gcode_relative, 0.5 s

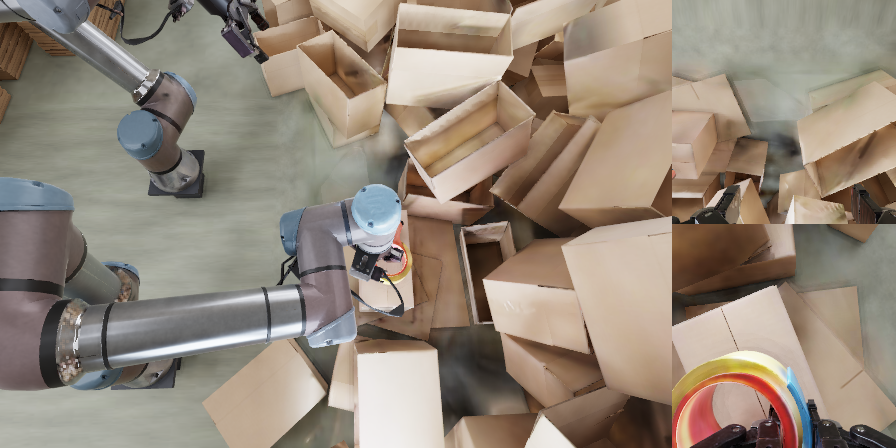R 606 -57 288, 9 2 -100, -91 41 -8, 23. L 378 344 534, 49 1 -87, -2 100 0, 87. Camera 513 -247 1047, 1 33 -94, 100 -2 0

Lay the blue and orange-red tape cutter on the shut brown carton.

T1 G91 G1 X2.6 Y-1.3 Z-8.1 A0.0 B-0.1 C-0.2 S0.0
